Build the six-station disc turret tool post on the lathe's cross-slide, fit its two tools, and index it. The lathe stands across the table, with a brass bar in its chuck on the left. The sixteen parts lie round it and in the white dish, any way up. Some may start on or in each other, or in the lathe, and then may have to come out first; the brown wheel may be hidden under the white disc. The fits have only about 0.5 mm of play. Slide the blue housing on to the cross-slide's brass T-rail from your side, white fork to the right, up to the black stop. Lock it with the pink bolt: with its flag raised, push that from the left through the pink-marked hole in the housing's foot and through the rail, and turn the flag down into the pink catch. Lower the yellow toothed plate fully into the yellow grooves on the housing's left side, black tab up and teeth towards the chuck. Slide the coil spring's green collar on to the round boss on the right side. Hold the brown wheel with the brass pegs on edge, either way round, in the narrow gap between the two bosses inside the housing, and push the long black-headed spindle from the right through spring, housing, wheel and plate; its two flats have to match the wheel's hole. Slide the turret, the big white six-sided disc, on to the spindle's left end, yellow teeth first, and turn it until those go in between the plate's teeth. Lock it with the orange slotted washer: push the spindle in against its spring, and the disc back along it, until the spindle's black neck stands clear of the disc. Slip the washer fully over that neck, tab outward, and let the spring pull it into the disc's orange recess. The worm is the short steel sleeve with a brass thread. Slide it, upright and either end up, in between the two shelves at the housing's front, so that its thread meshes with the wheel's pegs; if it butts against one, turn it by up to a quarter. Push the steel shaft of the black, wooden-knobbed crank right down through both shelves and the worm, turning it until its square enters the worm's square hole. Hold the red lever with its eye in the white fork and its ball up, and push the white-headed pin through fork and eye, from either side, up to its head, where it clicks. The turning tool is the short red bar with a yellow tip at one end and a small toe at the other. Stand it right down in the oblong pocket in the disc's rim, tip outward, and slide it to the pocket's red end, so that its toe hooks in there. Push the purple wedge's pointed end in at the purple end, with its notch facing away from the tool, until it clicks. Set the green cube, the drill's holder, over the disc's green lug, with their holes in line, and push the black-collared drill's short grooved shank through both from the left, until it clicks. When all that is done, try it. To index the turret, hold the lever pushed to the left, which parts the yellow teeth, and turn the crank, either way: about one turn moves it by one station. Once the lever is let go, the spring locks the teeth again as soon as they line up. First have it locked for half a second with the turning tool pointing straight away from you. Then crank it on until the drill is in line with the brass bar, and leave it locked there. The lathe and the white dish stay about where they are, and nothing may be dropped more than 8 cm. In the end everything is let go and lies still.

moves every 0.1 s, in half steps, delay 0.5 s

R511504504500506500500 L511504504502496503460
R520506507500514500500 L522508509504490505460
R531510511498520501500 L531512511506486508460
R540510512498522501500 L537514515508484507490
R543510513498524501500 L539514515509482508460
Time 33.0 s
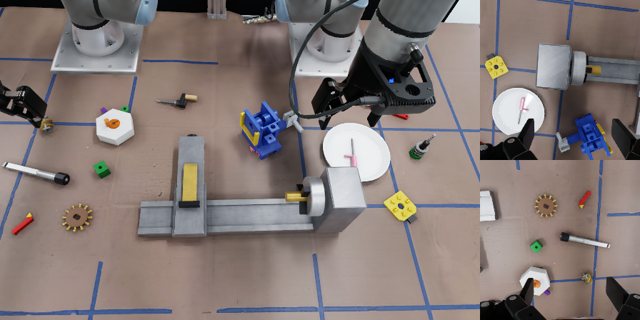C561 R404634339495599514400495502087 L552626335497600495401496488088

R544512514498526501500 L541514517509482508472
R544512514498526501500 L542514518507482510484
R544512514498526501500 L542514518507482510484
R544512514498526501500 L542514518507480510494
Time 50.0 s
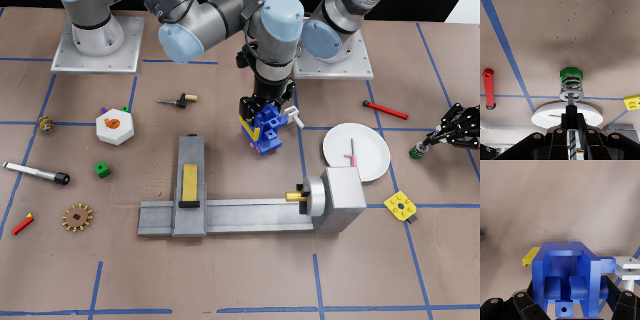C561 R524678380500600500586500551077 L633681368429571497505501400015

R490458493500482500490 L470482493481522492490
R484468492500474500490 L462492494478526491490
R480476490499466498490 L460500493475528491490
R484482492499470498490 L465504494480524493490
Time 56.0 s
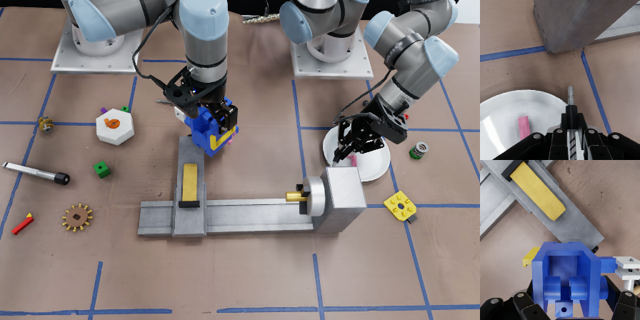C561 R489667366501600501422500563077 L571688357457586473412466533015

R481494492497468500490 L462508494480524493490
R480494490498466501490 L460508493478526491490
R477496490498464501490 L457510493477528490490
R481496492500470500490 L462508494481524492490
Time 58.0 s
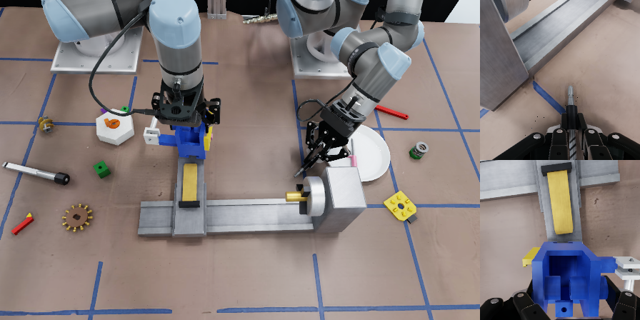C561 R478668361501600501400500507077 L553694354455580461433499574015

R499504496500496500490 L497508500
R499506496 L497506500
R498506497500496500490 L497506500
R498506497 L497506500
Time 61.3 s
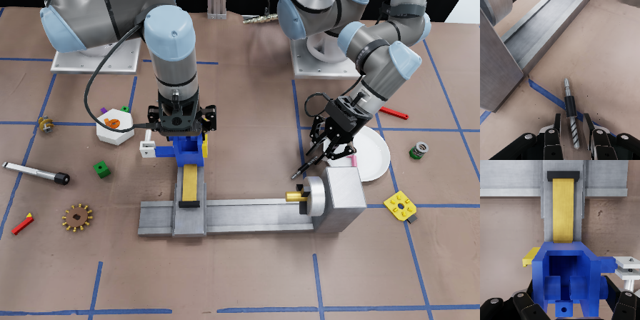C561 R476671358501600499400501496077 L557692357451581467448503585029

R500456500 L518494497494538492500
R500456507 L518494497494536492500
R501458517497500500500 L518496497495538491500
R501460524494500499500 L518496497495538491500
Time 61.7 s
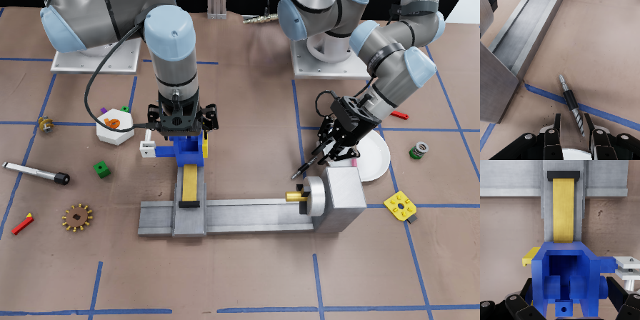C561 R476671358501600500400500496087 L560691357449583476469508595029

R501468524493500500500 L515496496497532492500
R502478532492500499500 L515496496495532494500
R502486536490500500500 L513496497495530494500
R503490540489500499500 L515496496495530494500
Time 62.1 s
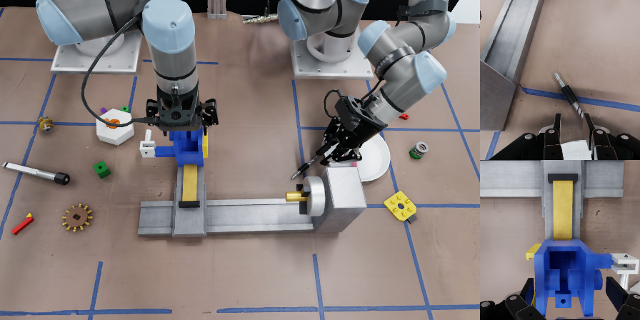C561 R476667358501600500400501496087 L562690357449584482485511598029

R503494543487500500500 L515496496495532494500
R503498546486500498500 L515496496495532491500
R503502546484500499500 L515496496495534491500
R501504547484500499500 L515496496495534491500
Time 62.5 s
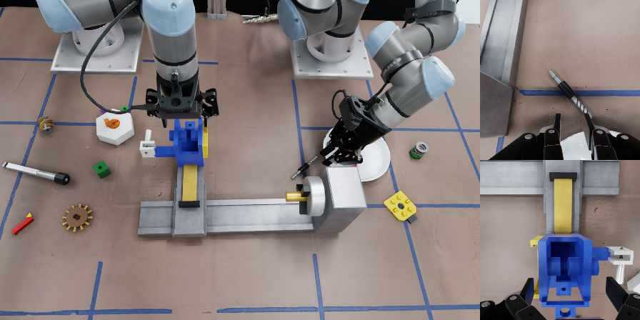C561 R477663362501600497400501496087 L563690356449585488499513599029

R503506546484500499500 L515496496495532491500
R501512544484500499500 L515496496495532494500
R500518540482500499500 L515496496495532494500
R499524538482500499500 L516496498495534494500
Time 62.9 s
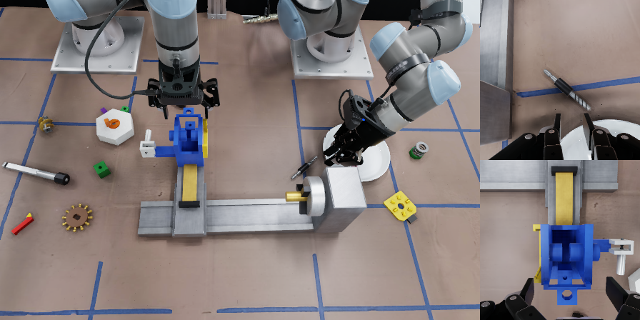C561 R477663367501600491400501496087 L565690356451587493512515598029

R500526536482500499500 L516496498497534492500
R500532533482500499460 L516496498495534491500
R499534528482500499460 L515498496495534491500
R500538526482500499460 L515498496495532491500
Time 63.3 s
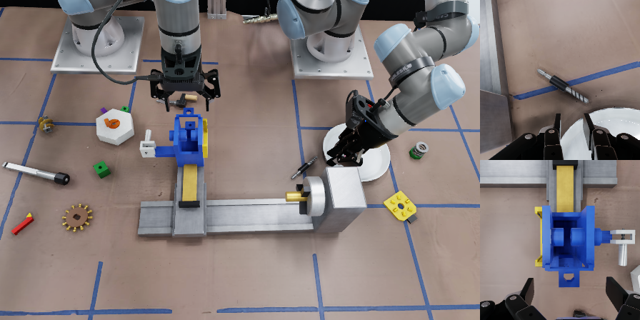C561 R477664373501599485400501496087 L567690356453588498526516595029

R500538523482500499490 L515498496495532494500
R499540518484500499460 L515496496495532494500
R500544513486500498465 L515496496495532494500
R499548508487500500480 L515496496495534494500
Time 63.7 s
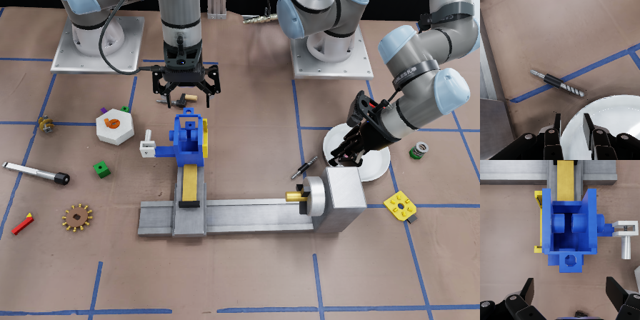C561 R477667377501597477400501496087 L569689356456590503540516590029

R499548506489500499482 L515496496495532491500
R500548503490500500485 L515496496495534491500
R500548500492500499493 L515496496495532491500
R502550499493500500500 L515496496497534492500
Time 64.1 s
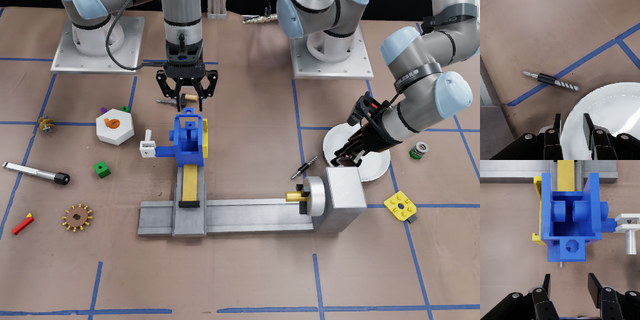C561 R477672379502595470400501496047 L571689356459591507552516584029

R500550497493500500500 L515496496495532494500
R500538487 L519496495495540491500
R501526479 L524496495494548489500
R500514474 L526494495492556486500
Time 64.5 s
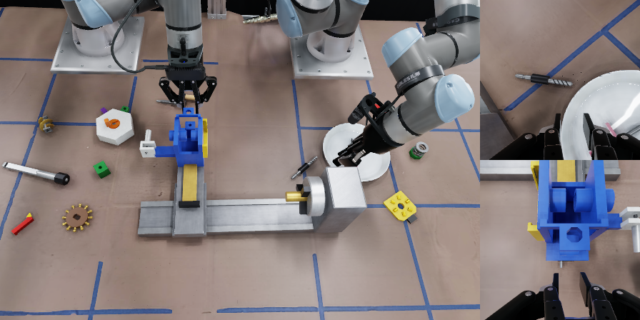C561 R477678380502594465400501496029 L572689356464593511564516576029

R501508472 L528494494492562486500
R502502466 L530494492492564486500
R502500463 L531494494492564486500
R503500458 L528494494492558486500
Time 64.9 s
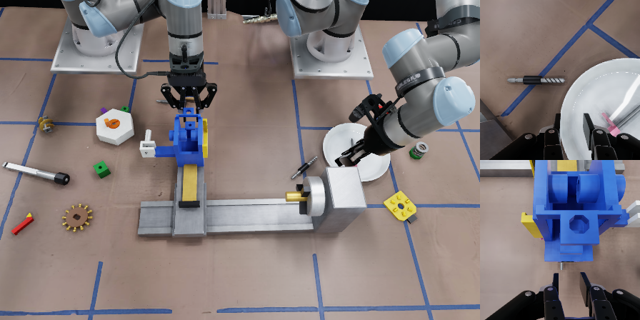C561 R477683379502593463400501496029 L574688355469594515575515565029

R503500455 L524494495493552488500
R503500452 L521496494494544489500
R503500455 L518496494495538491500
R502500453 L518496494495534491500
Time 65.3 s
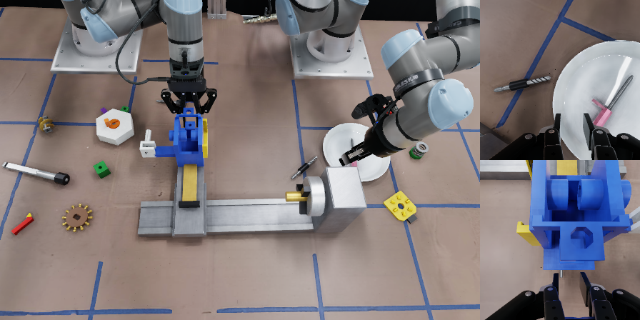C561 R477684376502593462400500496029 L578688355479596518589512543029

R502500453 L515496493494534492500
R502500453 L515496493494534492500
R500500454 L515496493495532494500
R501500456 L515496496495530494500
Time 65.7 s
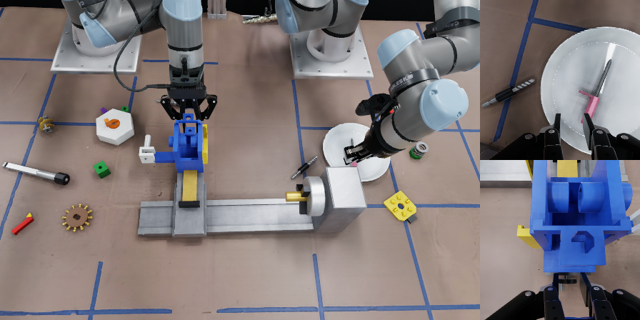C561 R478684370502593462400500496029 L580687355487597519597508523029

R502500460 L513496497495528494500
R502500463 L512496496495526494500
R502500466 L510496497495524494500
R501500469 L510496497498522494500
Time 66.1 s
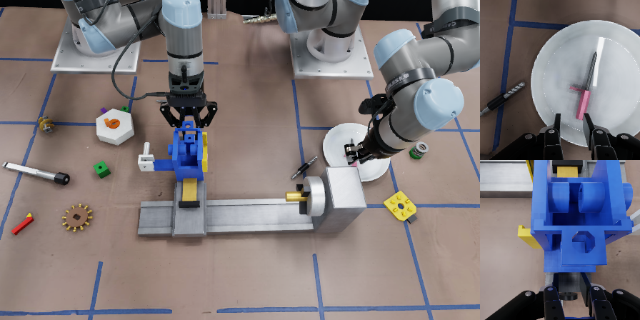C561 R478684365502593462400500496029 L582687354493598519599505509029

R501500472 L508496497498520494500
R500500477 L508496497498516497500
R501500479 L505496496498512497500
R501500482 L503496498499506498500
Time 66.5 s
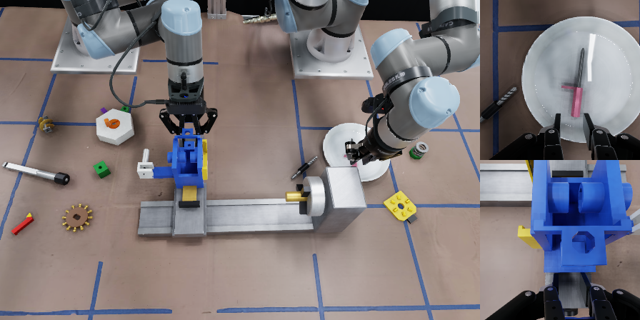C561 R478684360502593462400500496029 L584687354498598518600503498029

R501500482
R499500483
R501500484
R501500484
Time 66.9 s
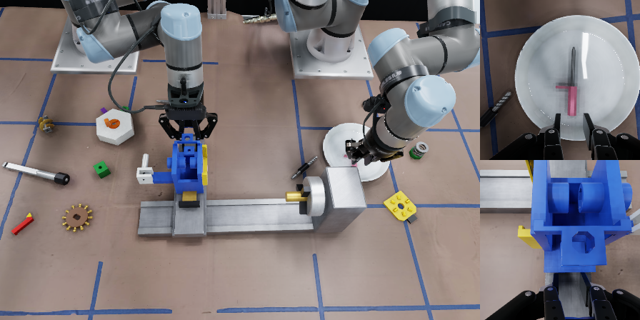C561 R478684357502593462400500496029 L585687353501598517599501490029

R500500487
R500500487
R501502489
R500502490
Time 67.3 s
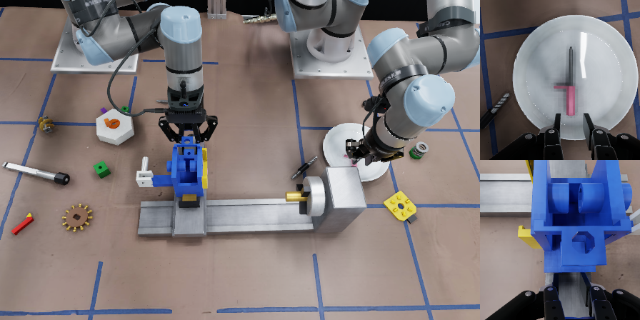C561 R478684355502593462400500496029 L585687353502599517599500489029

R500502490
R500500490
R500500490
R500500490
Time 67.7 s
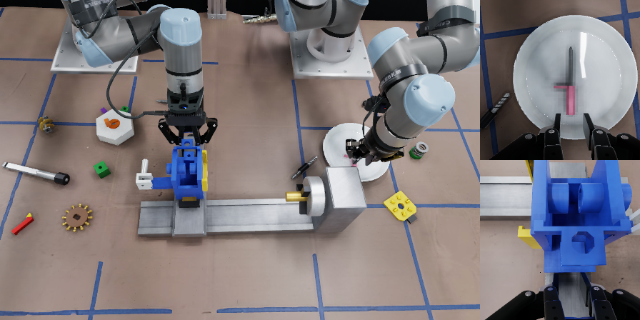C561 R478684354502593462400500496029 L585686353502599517599500489029

R500500490
R500500490
R501500489
R501500492
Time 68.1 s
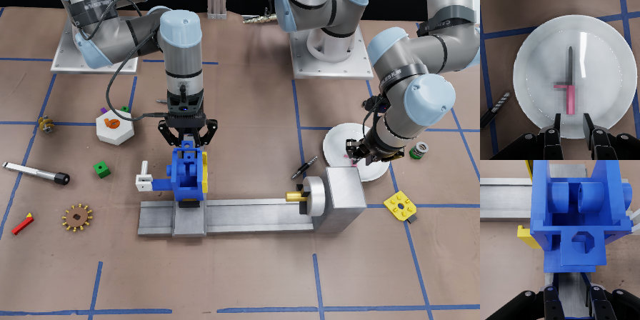C561 R478684353502593462400500496029 L585686353502599517599500489029

R502500493
R501500494
hold
hold
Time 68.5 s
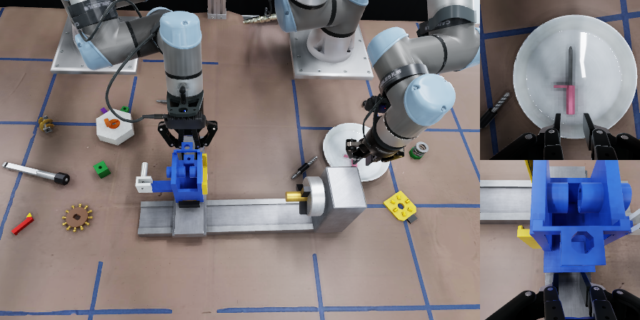C561 R478684352502593462400500496029 L585686353502599517599500489029

hold
R498494507 L500512503
R496488518 L501522504
R496482528 L501532504
R496480534 L502536506
R487482535503496500500 L502540506
R480486536503494500500 L503542508
R473490534504492502500 L502542509
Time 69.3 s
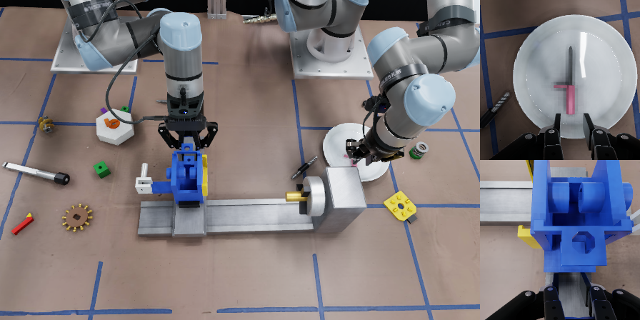C561 R478684352502593462400500496029 L585687353502599517599500489029

R470492530504490502500 L502540509
R466496528507490502500 L500532507
R464498528507488502500 L501526504
R461500528507486502500 L501520504
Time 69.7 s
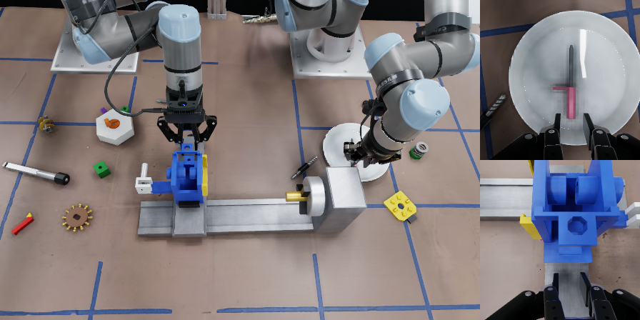C561 R477681356502593463400500495029 L585691354502599517599500489029

R461500525507486502500 L501514502
R460502523507486502500 L501510502500502500472
R460502523507486502500 L501506502500502500472
R458502525507486502500 L501504502500502500472
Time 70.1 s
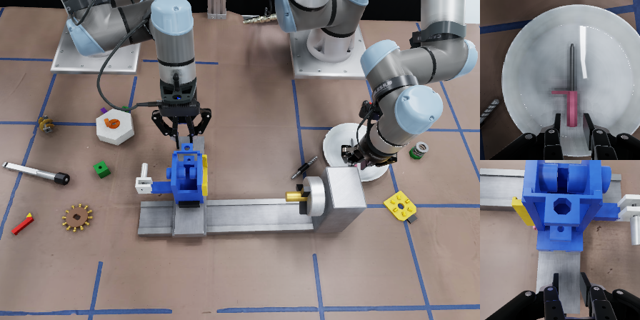C561 R474681359503594465400500491029 L585696355502599517599500489029

R460502523507488502500
R460502523507488502500 L501502502500500500485
R458502525507486502500 L501502502500500500488
R458502525507486502500 L501502502500500500488
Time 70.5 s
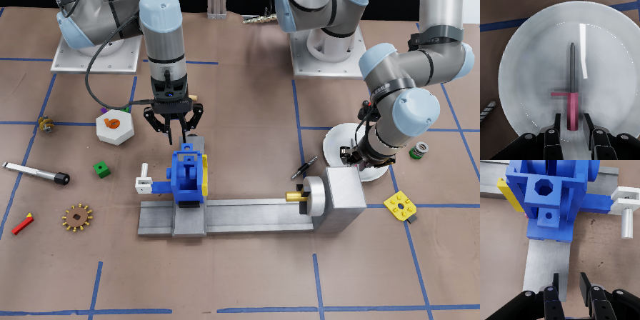C561 R469681362504595468401499485029 L585697355502599517599500488029

R461502525506486501500 L501502502500500500488
R461502525506486501500
R460502526507486502500
R458502525507486502500
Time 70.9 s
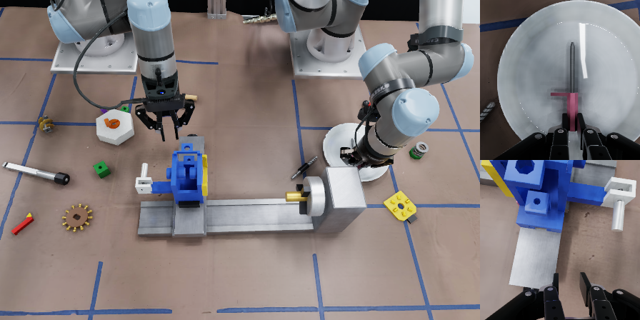C561 R464681365504595471402498480029 L585697355502599516599500488013

R460502523507486502500
R460502523507486502500
R458502525507486502500
R458502525507486502500
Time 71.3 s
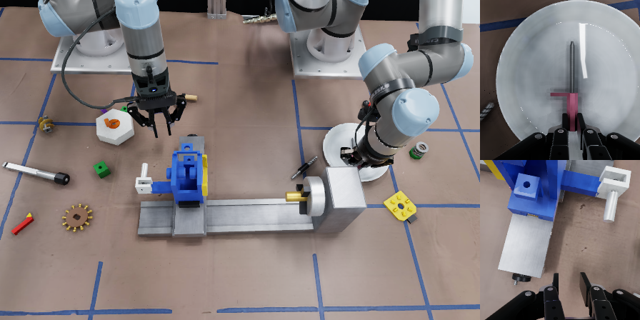C561 R459681368505596473403498474029 L586698355502599516599500488013

R460502523507488502500
R461502525507488502500
R460502526507486502500
R460502526507486502500
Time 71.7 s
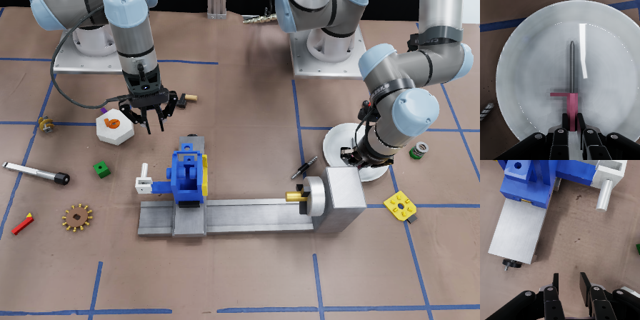C561 R454682371506597476405498468029 L586698355502599516599500488013

R460500523507486502500
R458502525507486502500
R458502525507486502500
R458502525507486502500
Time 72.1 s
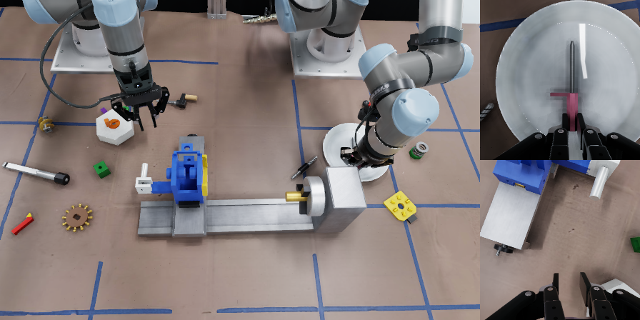C561 R449682374506598479407498463029 L586698355502599517599500488013

R461502525506486501500
R461502525506486501500
R460502526507486502500
R458502525507486502500
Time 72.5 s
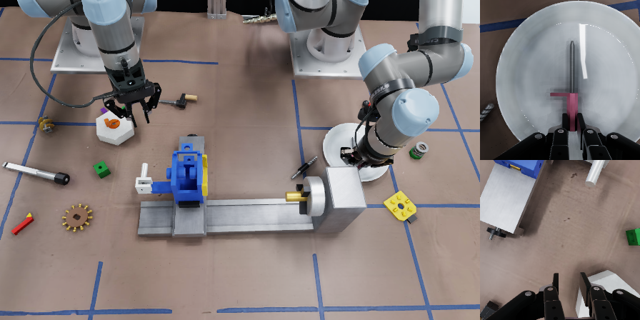C561 R444682377506598482410498458029 L586698355502599517599500488013

R460502523507488502500
R460502523507488502500
R460502526507486502500
R460502526507486502500
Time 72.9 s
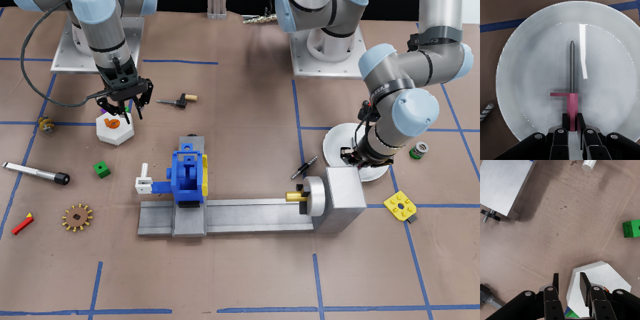C561 R440682380506599485412498452029 L586698355502599517599500488013

R461502525507486502500
R461502525507486502500
R458502525507486502500
R458502525507486502500
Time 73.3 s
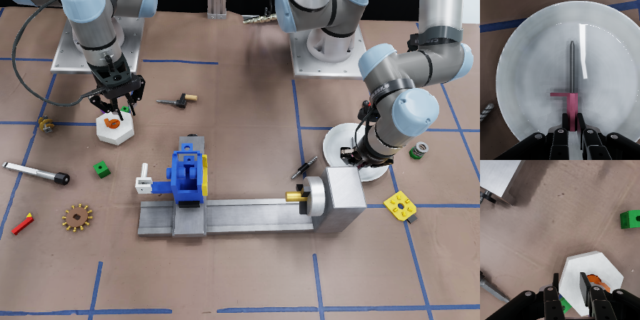C561 R435683383506599488415499447029 L586698355502599517599500488013

R460502523506488501500
R469502519504490502500
R472502516504492502500
R475502517504492502500
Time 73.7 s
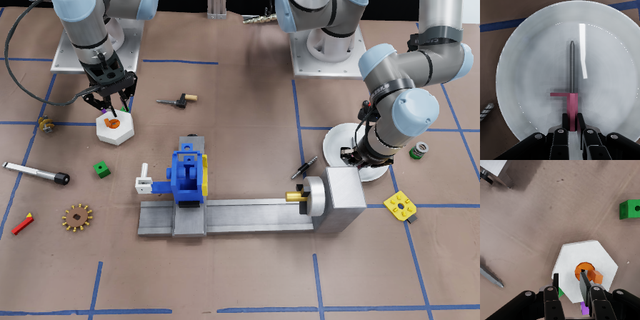C561 R430683386505599491418499442029 L586698355502599517599500488013

R472502516504492502500
R472502516504492502500
R474500515504492502500
R477500515504492502500
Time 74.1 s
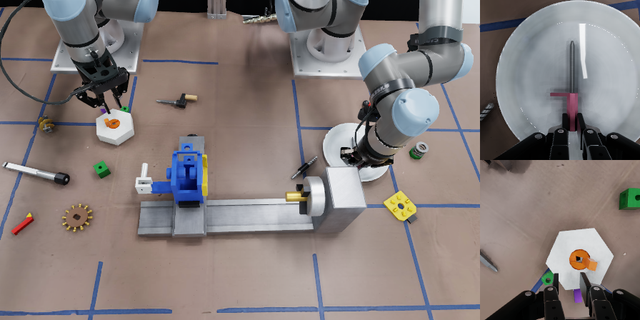C561 R425683388505600494421500438029 L586698355502599517599500488013

R481500512503492500500
R483500511503494500500
R485502509503494500500
R485502509
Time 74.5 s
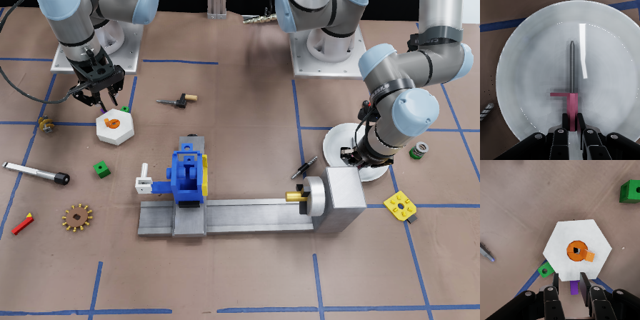C561 R422683390504600495423500436029 L586698355502599517599500488013

R485502509503496500500
R486500508
R488500507503496500500
R489500509
